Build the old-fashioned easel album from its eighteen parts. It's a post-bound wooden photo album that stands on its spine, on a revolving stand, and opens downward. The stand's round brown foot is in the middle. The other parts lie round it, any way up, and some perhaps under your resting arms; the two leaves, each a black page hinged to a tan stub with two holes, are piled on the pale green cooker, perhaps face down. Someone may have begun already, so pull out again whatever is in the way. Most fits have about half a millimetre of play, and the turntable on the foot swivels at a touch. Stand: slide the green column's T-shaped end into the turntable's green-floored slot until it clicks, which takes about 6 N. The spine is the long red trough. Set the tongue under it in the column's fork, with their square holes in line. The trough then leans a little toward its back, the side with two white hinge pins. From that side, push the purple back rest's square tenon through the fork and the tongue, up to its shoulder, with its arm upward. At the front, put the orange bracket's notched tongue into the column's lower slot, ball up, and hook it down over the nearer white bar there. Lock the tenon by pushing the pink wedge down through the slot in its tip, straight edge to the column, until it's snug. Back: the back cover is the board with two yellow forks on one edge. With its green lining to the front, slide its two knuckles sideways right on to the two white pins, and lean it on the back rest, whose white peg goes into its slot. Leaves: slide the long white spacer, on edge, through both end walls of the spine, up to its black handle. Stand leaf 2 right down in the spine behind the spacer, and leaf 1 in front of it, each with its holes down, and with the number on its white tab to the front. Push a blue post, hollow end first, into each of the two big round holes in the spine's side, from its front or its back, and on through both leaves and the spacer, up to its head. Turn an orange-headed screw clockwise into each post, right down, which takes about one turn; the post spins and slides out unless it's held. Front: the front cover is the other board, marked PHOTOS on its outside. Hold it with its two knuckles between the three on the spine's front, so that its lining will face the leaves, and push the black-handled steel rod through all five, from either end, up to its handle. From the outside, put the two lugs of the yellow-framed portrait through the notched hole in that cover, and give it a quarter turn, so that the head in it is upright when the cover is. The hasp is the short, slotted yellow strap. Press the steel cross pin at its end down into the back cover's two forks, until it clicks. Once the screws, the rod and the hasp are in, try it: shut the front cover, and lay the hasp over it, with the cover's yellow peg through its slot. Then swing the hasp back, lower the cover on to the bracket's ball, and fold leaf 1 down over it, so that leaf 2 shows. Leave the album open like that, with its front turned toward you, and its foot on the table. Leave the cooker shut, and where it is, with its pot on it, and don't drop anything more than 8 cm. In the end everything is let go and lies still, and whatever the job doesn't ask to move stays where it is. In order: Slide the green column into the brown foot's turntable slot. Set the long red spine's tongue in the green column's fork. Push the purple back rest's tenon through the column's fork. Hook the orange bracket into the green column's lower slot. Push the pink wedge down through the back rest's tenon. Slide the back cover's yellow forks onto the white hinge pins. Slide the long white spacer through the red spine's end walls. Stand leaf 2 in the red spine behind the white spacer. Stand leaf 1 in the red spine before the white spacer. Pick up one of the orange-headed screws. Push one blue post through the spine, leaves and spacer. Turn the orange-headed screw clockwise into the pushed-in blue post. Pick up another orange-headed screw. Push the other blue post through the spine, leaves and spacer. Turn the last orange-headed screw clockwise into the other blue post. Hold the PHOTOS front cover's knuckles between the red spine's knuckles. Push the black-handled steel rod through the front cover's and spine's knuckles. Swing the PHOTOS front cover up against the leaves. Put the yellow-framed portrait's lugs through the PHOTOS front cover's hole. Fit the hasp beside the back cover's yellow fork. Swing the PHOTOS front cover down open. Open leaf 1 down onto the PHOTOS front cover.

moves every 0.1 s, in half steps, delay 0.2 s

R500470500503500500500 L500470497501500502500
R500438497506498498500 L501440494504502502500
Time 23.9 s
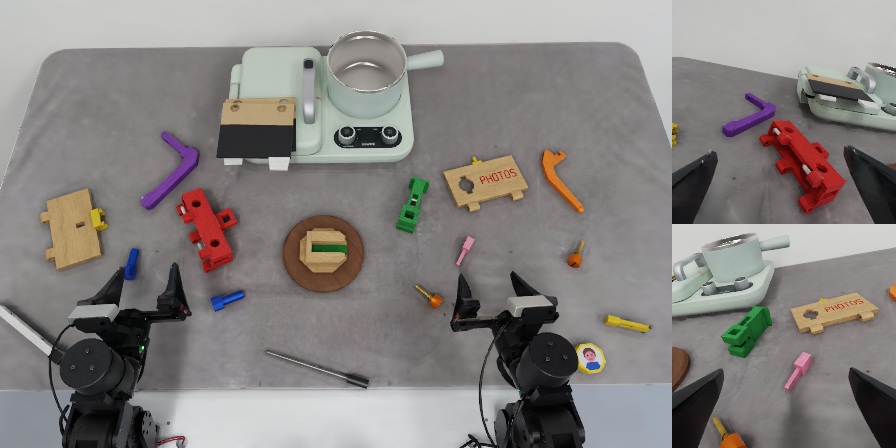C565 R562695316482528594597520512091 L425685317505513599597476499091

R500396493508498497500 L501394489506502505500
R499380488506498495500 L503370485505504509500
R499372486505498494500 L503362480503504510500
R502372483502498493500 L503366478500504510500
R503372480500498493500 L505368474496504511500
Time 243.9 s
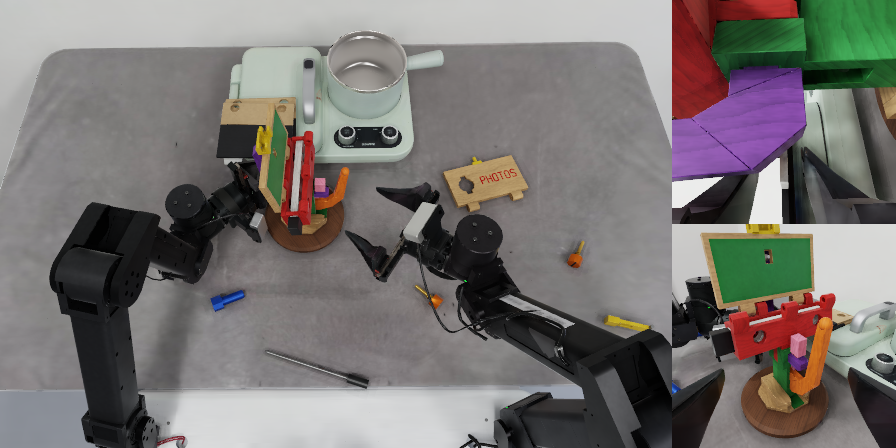C565 R510678336417515554554501584090 L475694370573499568500600501028

hold
hold
hold
L500500500500500500473
L500500500500500500473
L500500500500500500487
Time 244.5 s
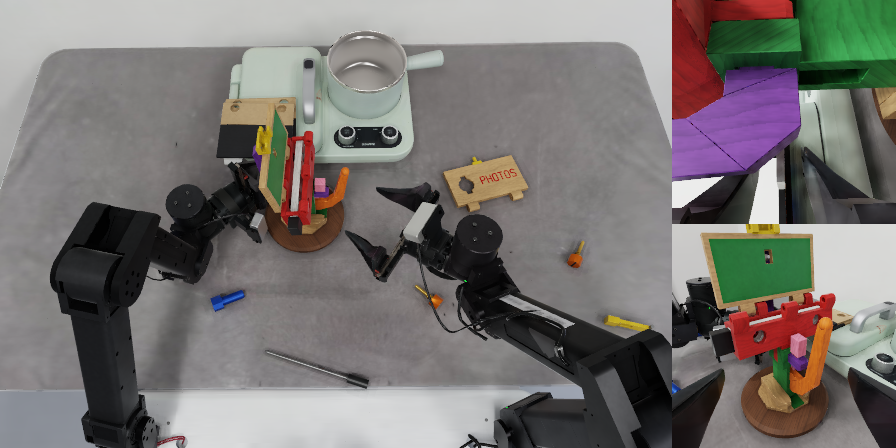C565 R510678336417515554554501584090 L475695370573500568500600500013

hold
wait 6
R485486514493504498500 L498476501502498499496
R472472526485508497500 L494452502
R456452531472518494500 L463426521507488492496
R446446529461524489500 L434418538509480488496
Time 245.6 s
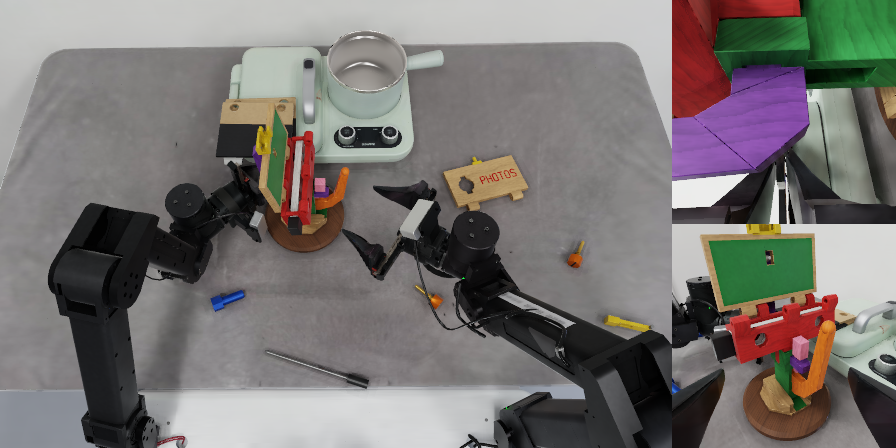C565 R507675338417518554555504583090 L475691370573499569501600500004

R445444507457530483500 L420408554506474478496
R450452488455536477500 L430394556502474470496
R462460471461538472500 L451384558495478461496
R476468465467540467500 L462380559487482454496
R492482470476538465500 L481376557481486446496
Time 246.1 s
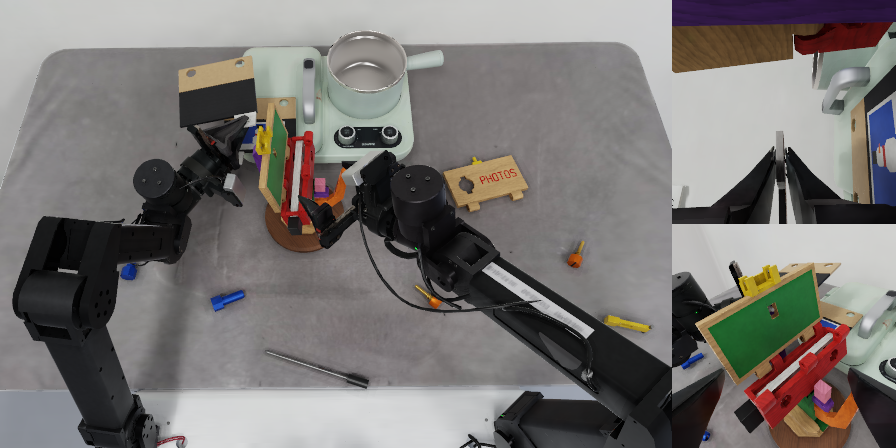C565 R492657338433543561572517567090 L461668382558485580518598505005

R503488478484536467500 L496378554475490441496
R508494491492528473500 L517378542470494435496
R509496498499522478500 L528380534465498431496
R508500504500514487500 L541382521461500429496
R505500504501508494500 L547388509457500427496
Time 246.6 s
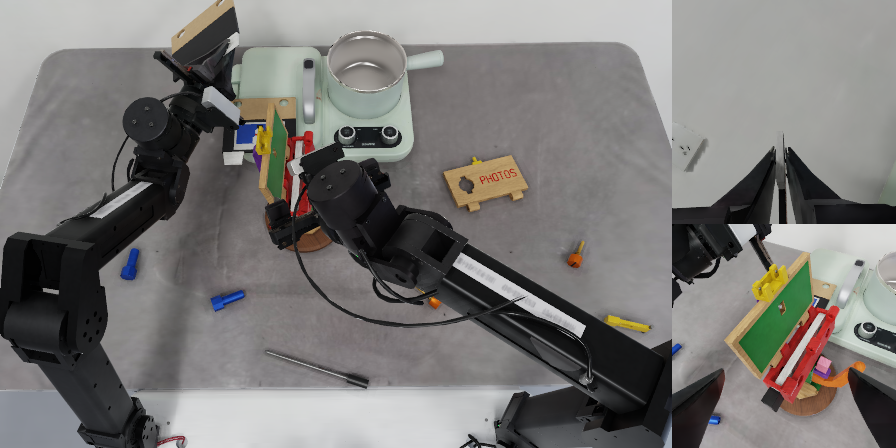C565 R489652333460562567588505548090 L462637394542477588561579491005

R504500505 L552404493452500428496
R502498503 L554416479449498431496
R501498504 L552436463444496434496
R501498504 L551450448443496435496
R501498504 L540478437439492444496
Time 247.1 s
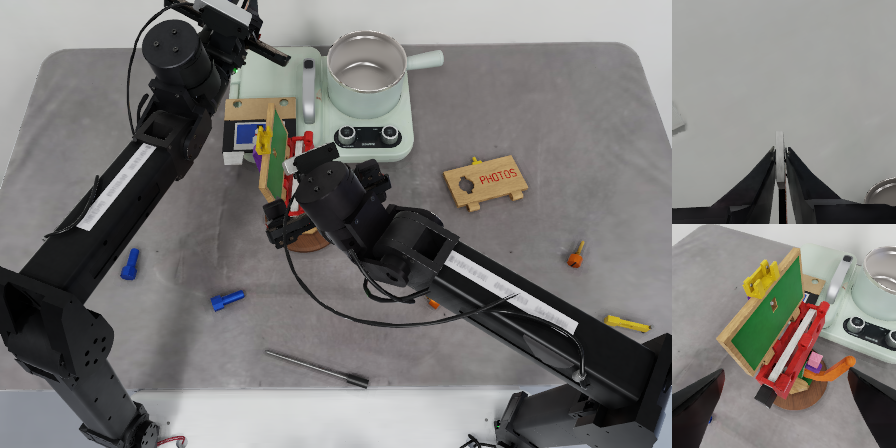C565 R490653333462563568589503546090 L476611392532491594592527471005

R501498504 L531500428436488453496
R501498504 L515542428432484467496
L502574428430482478496
L486604440430482494496
L478614449435484504496
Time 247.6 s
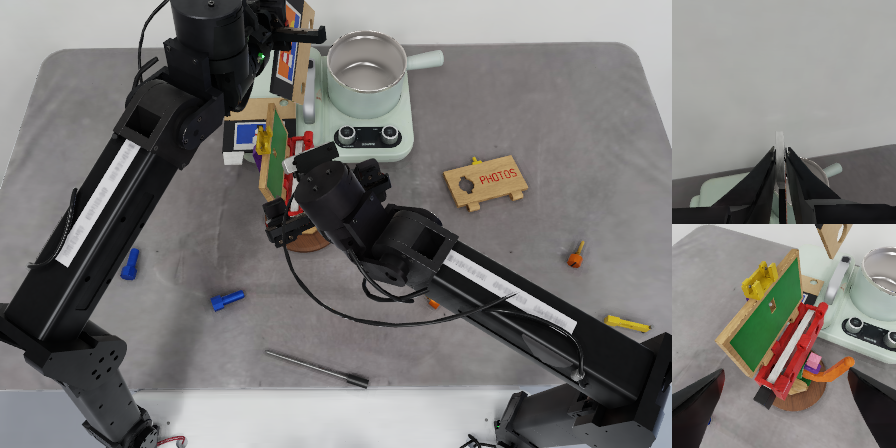C565 R490653334463563569589503545090 L483612376526528592596480480005

L472602464449490509496
L472584474460494510496
L478554484473496508496
L483538491481498505496
L492518496491500502496
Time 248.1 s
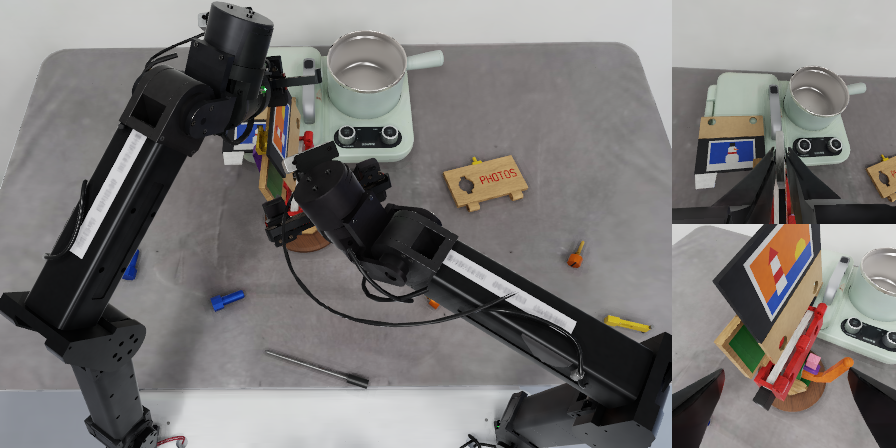C565 R490653334464563569589502545090 L477635368515565575598481497005

hold
L501494502
L501494502
L501494502
L501494502
L501494502
L501494502
L501494502
L501494502
L501496502
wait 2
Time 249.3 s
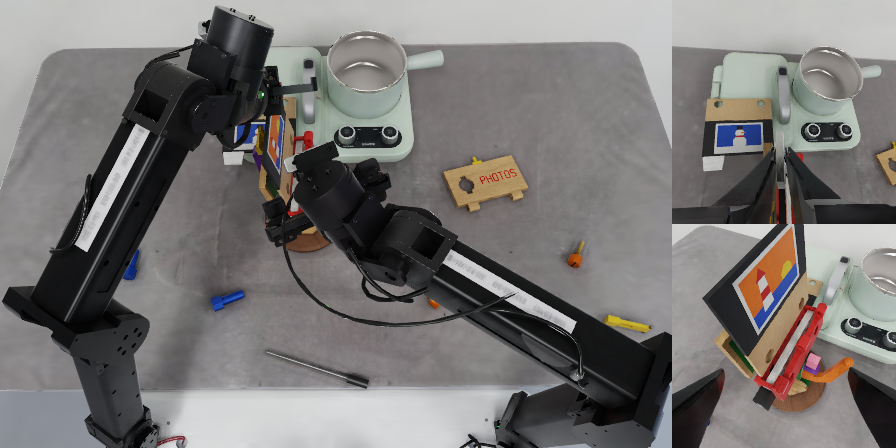C565 R490653334464563569589502545090 L476637368514568572598482498005

hold
hold
L500508500
L498514501
L500510503
L500508503501502502496
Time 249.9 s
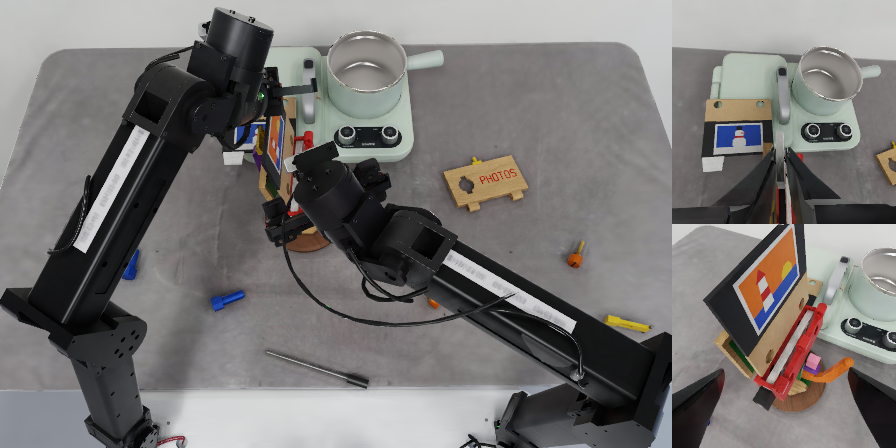C565 R490653334464563569589502545090 L476639368514568572598482497005

L498510501
L498510501
L500512503
L500512503
L498508501
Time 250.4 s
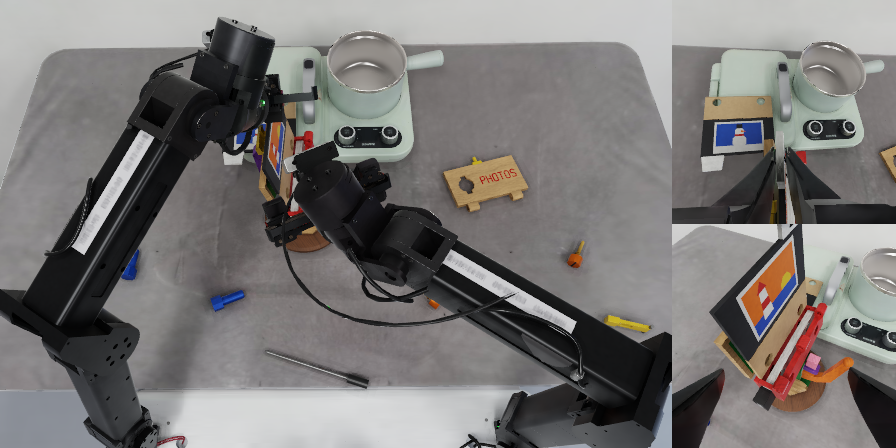C565 R490653334464563569589502545090 L476641368514568572599483496005

hold
hold
hold
hold
hold
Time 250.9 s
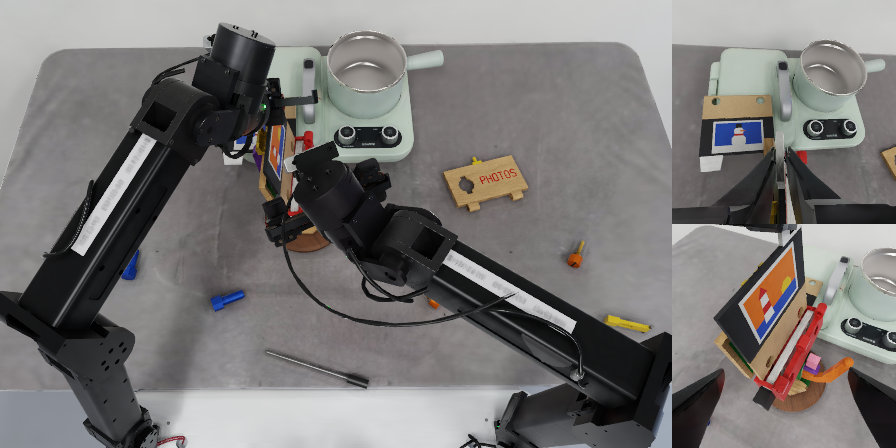C565 R490653334464563569589502545090 L476642368514568572598483497005

hold
hold
L500500503
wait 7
L502508499500500500505
L502512499
L502512499
L502510499
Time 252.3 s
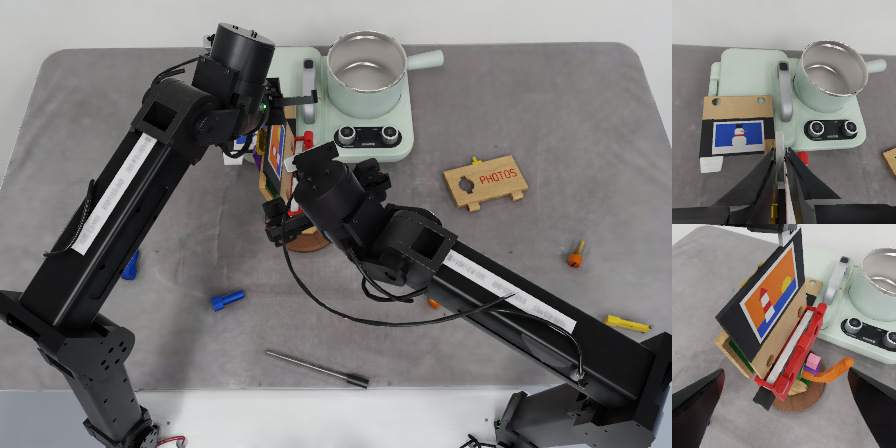C565 R490653334464563569589502545090 L476644368514568572599483496005

L503512498
L503510498
L502504499
hold
hold
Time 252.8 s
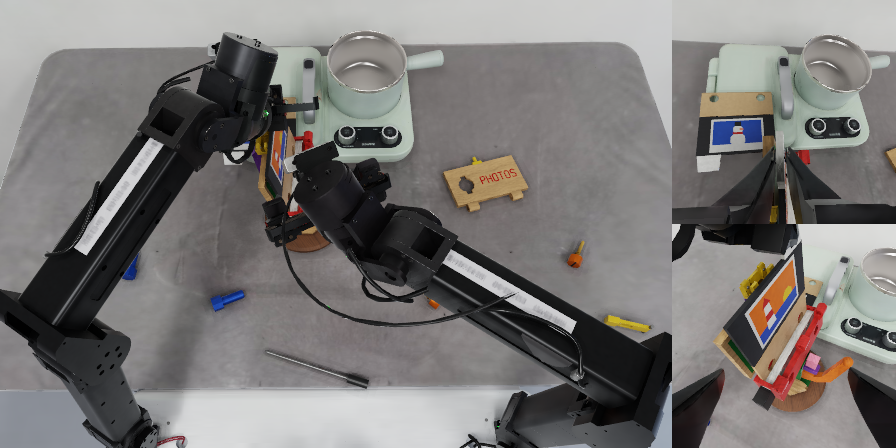C565 R490653334464563569589502545090 L477647368514568572598483496005

hold
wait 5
L502508499
L503516498
L503514500
L503512500
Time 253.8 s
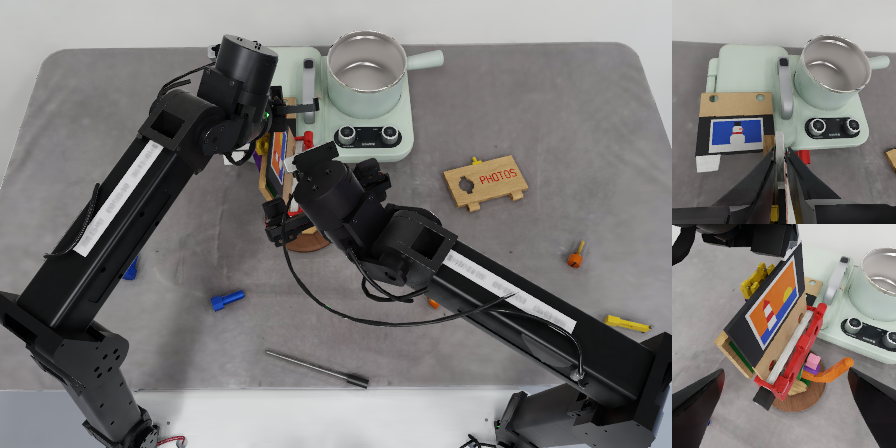C565 R490653334464563569589502545090 L477648368514568572598483496005

L503512500
L503514500
L503514500
L503514500
L503514500
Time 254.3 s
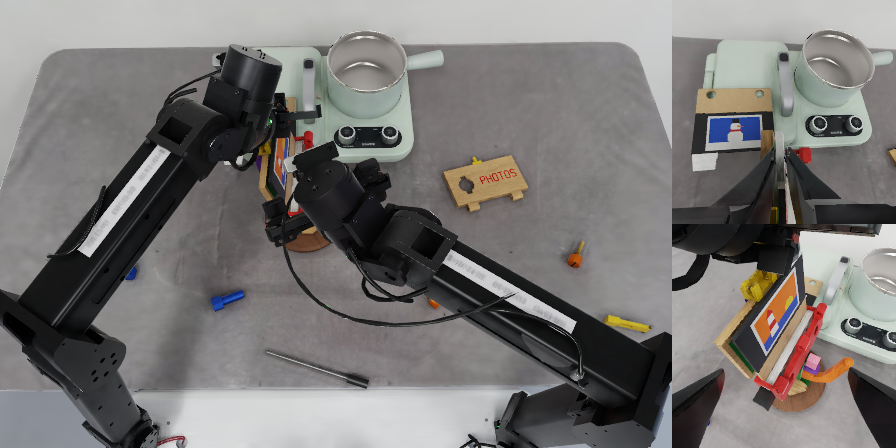C565 R490653334464563569589502545090 L477651368514568572598483496005

L502508499
L503508500
L503510500
L503510500
L500508500
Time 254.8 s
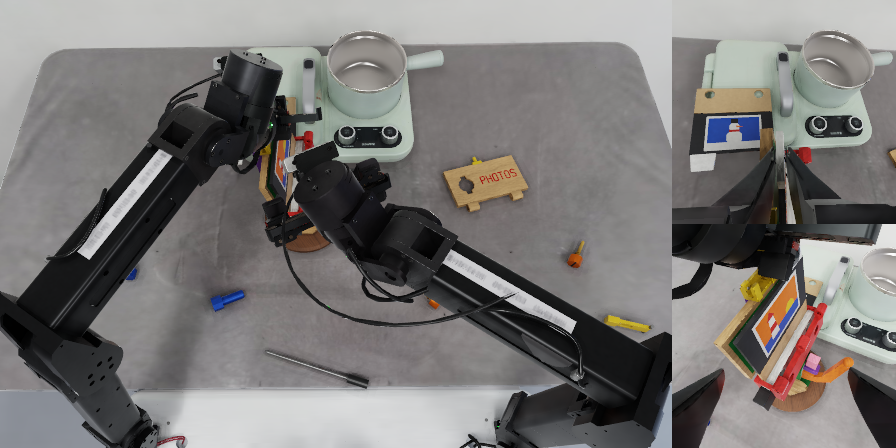C565 R490653334464563569589502545090 L478651368514567573598483496005

L502510499
L502510499
L502510499
L503510500
L503510500
L502510499
L502508499
L502508499
L500504500498500501514
L499496498500500500512
L499498498498500501507
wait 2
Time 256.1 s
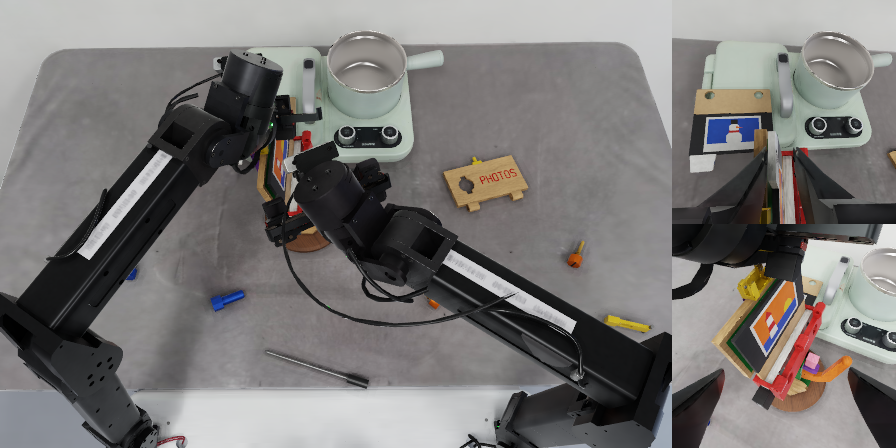C565 R490653334464563569589502545090 L477651368514567573598483497016

hold
hold
hold
hold
L498486501
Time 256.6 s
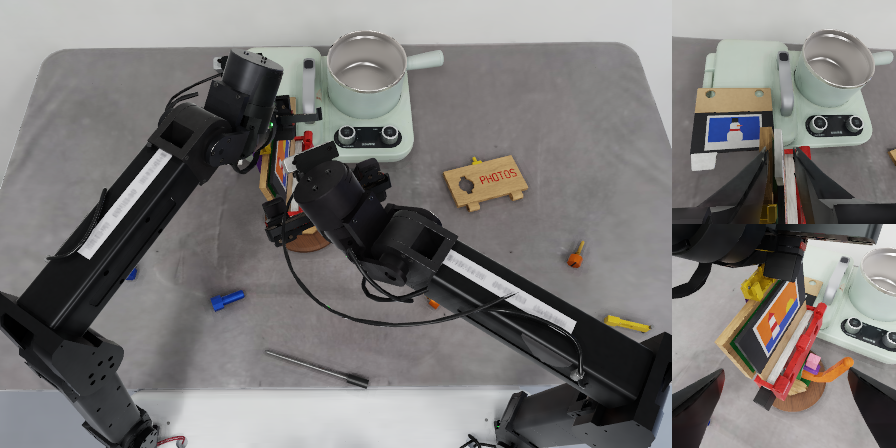C565 R490653334464563569589502545090 L477651368514567573598483497016

L496472501
L492454483501508502500
L489444466502514503500
L480468503516538511500
L469496549531558517500
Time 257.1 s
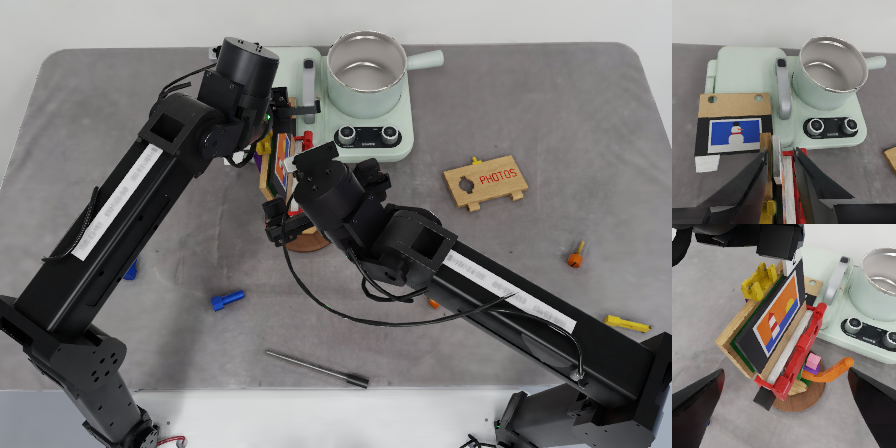C565 R490653334464563569589502545090 L477643365516567573598484493016

L457520576544564524500
L456520571552566525500
L454510555562562528500
L449510545567556532500
L448518530570550535500
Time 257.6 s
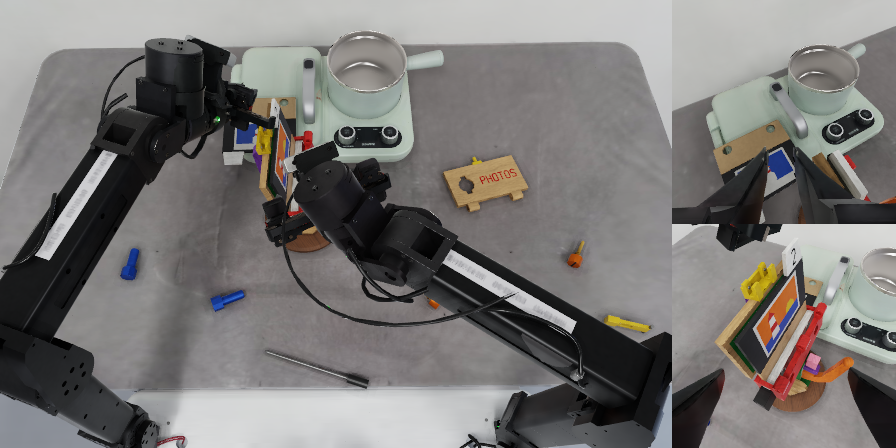C565 R490653334464563569589502545090 L465649377540549577586508450016

L446522521571546536500
L448528507572542541500
L449534496571538544500
L455548484571532546500
L459556473571530546500
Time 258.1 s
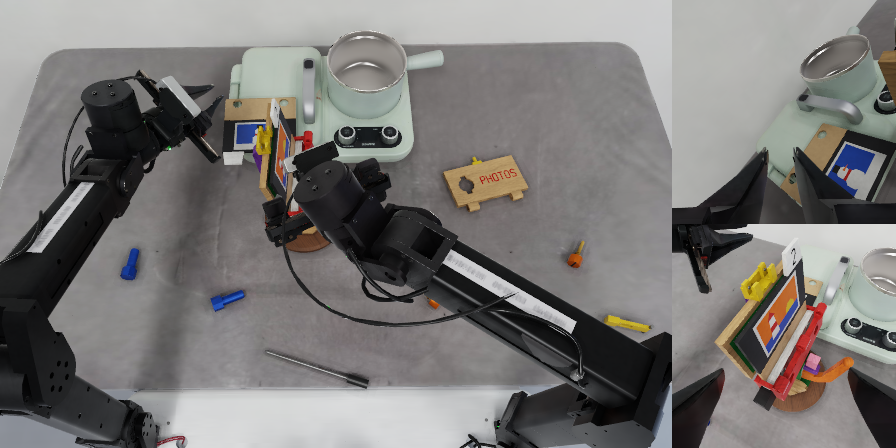C565 R490653334464563569589502545090 L450660381556524579557559442016

L469566463571526549500
L476574455571524549500
L493578452564520544500
L501578452559516541500
L513566457547512532500
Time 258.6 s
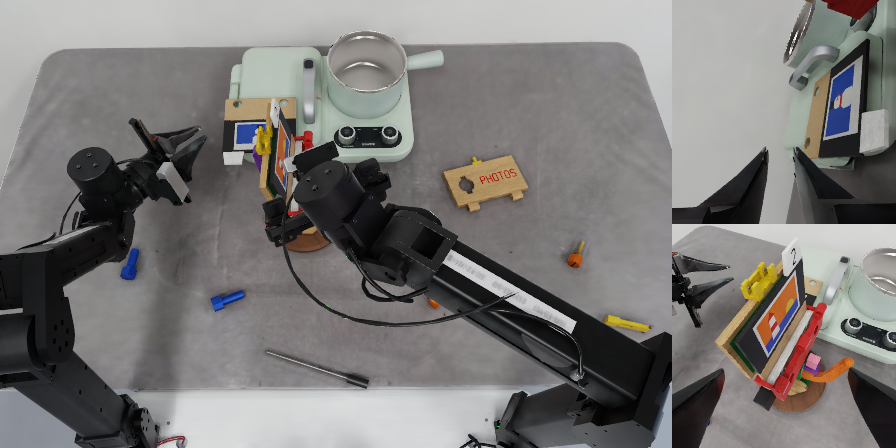C565 R490653334464563569589502545090 L442681372565507575520595474016

L515558463535508523500
L516542472525506516500
L516534478516504511500
L510516487508502507500
L505506491
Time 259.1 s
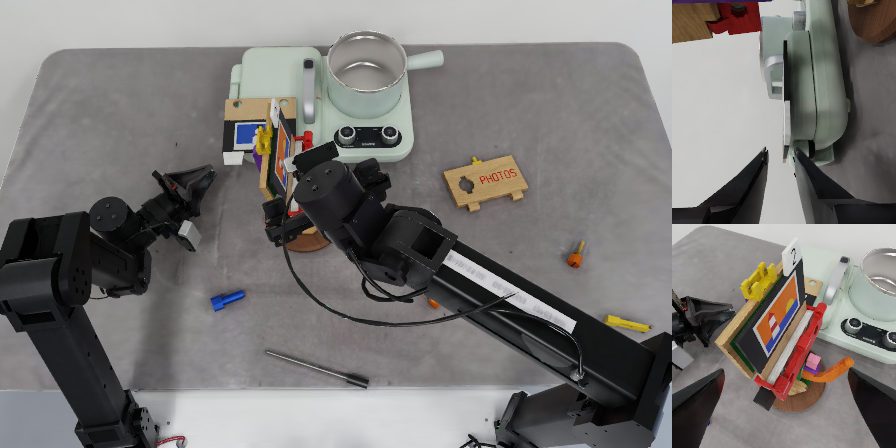C565 R490653334464563569589502545090 L445696365569500572501600500016

L501502494
L502502496
L502502496
L501502494
L501502494
L501502494
L501502494
L501502494
L500502497
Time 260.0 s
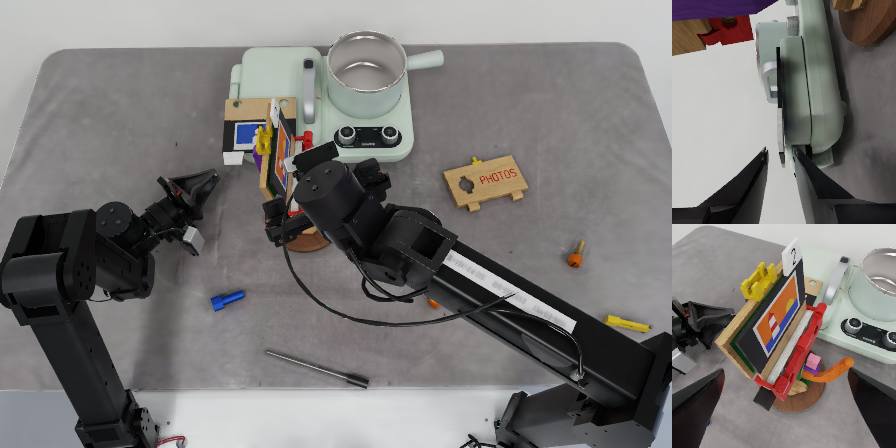C565 R490653334464563569589502545090 L446696364569500572500600500016

hold
hold
L513498513500502500511
L524498525502500499511
L519502521499500498506
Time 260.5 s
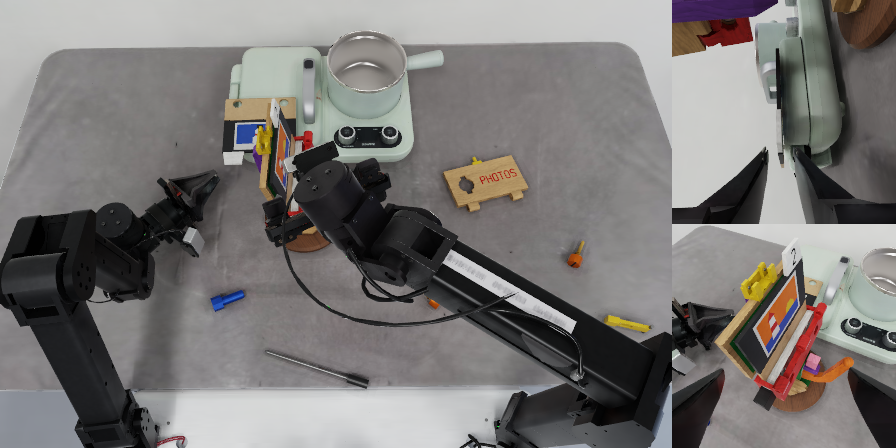C565 R490653334464563569589502545090 L446696365570500572500600501021

L513506517
L515504519
L517504519
L513506517
L507506512
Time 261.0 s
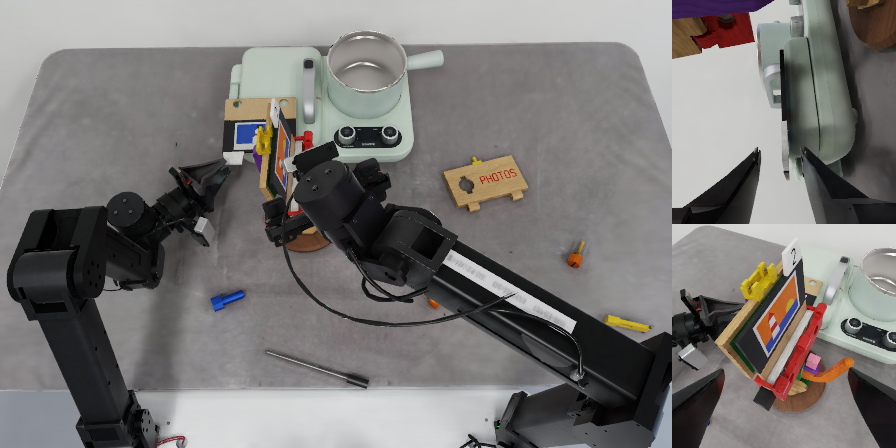C565 R490653334464563569589502545090 L451695370570499571500600502027

L509506511
L510506513
L511506511
L509506511
L506506508
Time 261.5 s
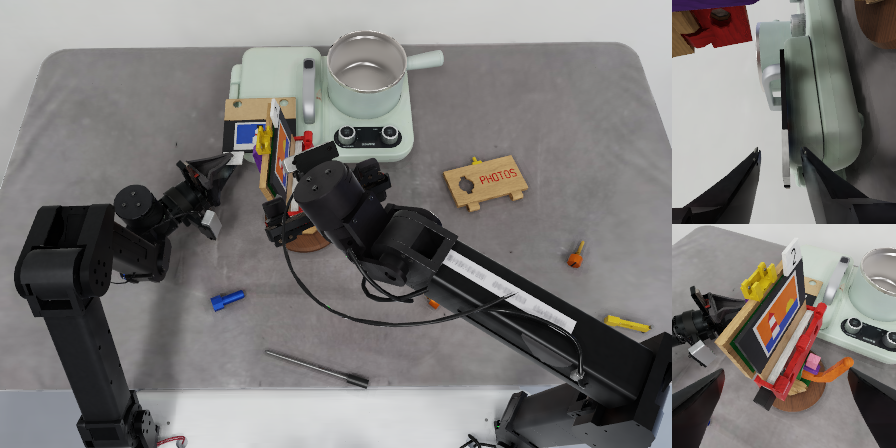C565 R490653334464563569589502545090 L453695372570499571500600501027

L502506503
L501506502
L500506503
L501504502
L500504500
L500504500
L500504500
L500504500
L500504500
L500504500
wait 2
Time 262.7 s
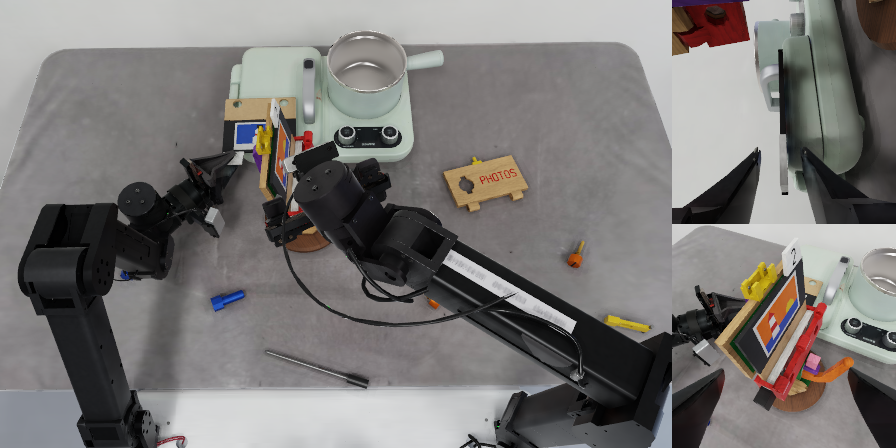C565 R490653334464563569589502545090 L454696373570500571500600501027

L500502500500500500473
L500502500500500500473
L500500500500500500487
hold
hold
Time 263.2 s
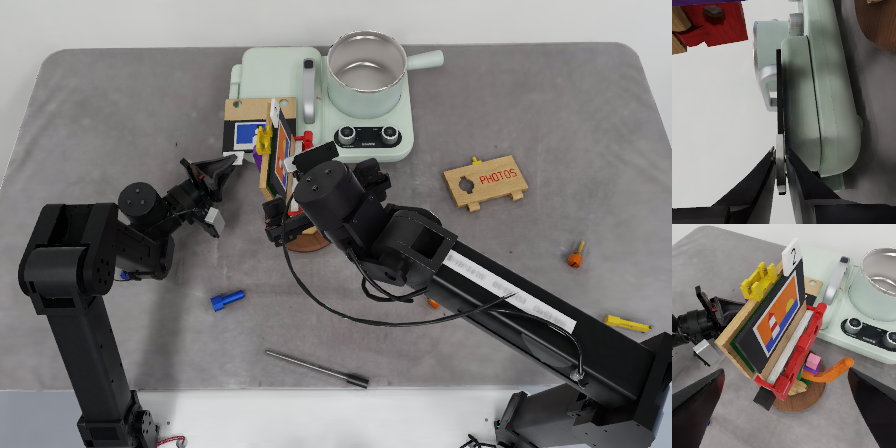C565 R490653334464563569589502545090 L454696373570500572500600500005

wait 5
R495494491509508498500 L500474503
R488488481517516499500 L500450503498500497496
R472502484532530503500 L502414516481496485496
R464516492545542506500 L504396528464492472496
R467540493546548510500 L511382527454488463496
R475550491545548516500 L516386518448488459496
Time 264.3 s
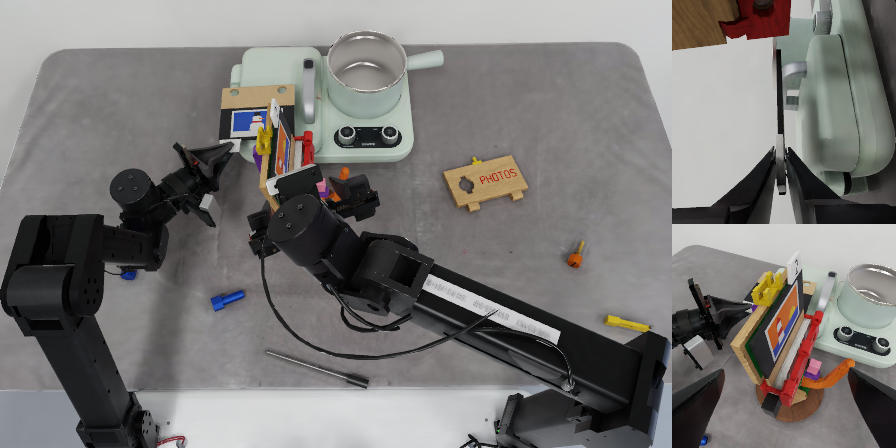C565 R483655330478545587596493528090 L455677377568501574512599488005

R493544485539542518500 L529386505450486458496
R503538475533536517500 L535386496453484458496
R510522474524528515500 L542388486455484454496
R512518473517522512500 L543390480456482453496
R511508484510514507500 L551394471457480450496
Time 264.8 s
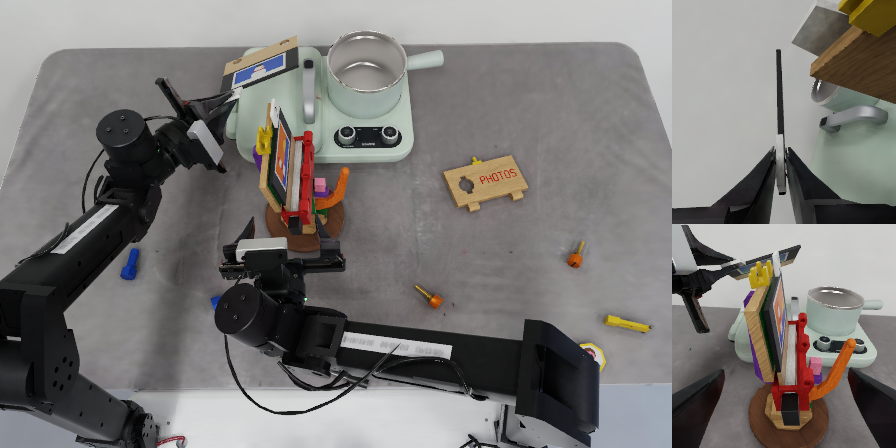C565 R480665326499520598600498501090 L462650377561507579542582460005

R508504494504506502500 L555394463455478449496
R504502499 L559406455452474444496
R503504500 L558418451449470441496
R503504500 L550450447445468444496
R504504499 L541472446443466448496
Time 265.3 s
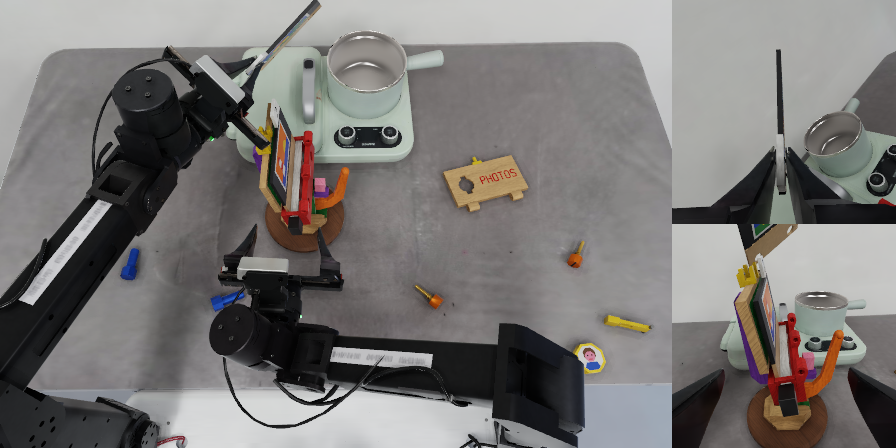C565 R481665324504516599600502496090 L478625368551513585576539449005

R504504499 L527504444440462455496
R503504500 L517526444438458462496
R503504500 L495550444438458475496
R504504499 L479560443442458484496
R504504499 L467556447451462492496
